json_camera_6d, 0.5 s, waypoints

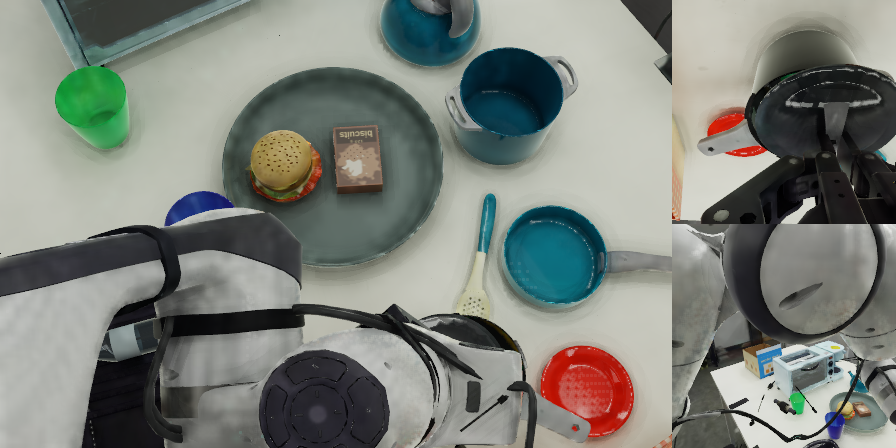R 106 130 800, 34 7 94, -62 -73 28, 11. Camera 918, 0 -38 -93
{"arm": {"position": [0.106, 0.130, 0.800], "rotation": [-0.710, 0.675, 0.204, -0.617, -0.734, 0.283], "gripper": 0.011}}

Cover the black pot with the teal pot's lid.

{"arm": {"position": [0.122, 0.134, 0.810], "rotation": [-0.702, 0.674, 0.231, -0.609, -0.736, 0.296], "gripper": 0.000}}
